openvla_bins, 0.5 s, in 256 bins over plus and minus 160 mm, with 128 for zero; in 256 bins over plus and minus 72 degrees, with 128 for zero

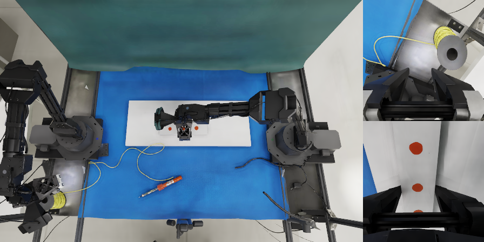R 10 33 1018, 0 31 95, -2 -95 31, 54. L -469 253 805, 1 31 95, -89 43 -13, 37. Camera 1010, 0 -31 -95

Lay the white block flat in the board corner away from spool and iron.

127 121 105 128 128 128 53 128 128 128 128 128 128 145
